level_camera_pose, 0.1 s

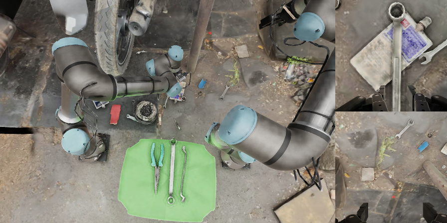R 458 591 640, -11 90 43, -97 -1 -22, 88. L 35 1013 606, -5 100 7, -81 0 -59, 40. Camera 1049, 1 93 36, 100 -1 0
R615648410489590543403499478088 L509753401495600507419500441040

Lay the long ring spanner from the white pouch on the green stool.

L508757401495600507419500441040
